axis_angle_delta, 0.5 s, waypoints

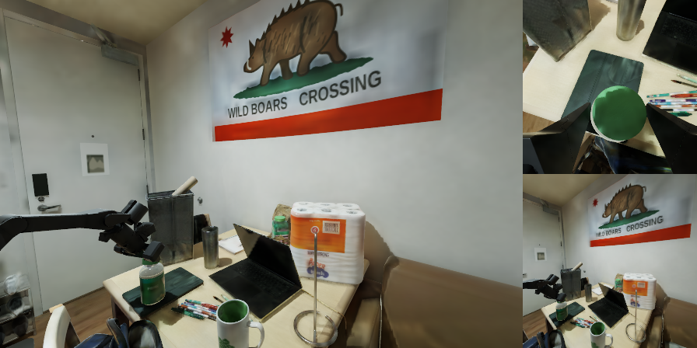R 507 175 180, 58 21 -79, 33 -94 0, 65. Camera 233 -622 558, 74 66 -10, 67 -75 -1

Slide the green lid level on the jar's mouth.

position: -0.1 0.0 0.0; rotation: 0.50 -0.86 0.01 1.9; gripper: 5.2
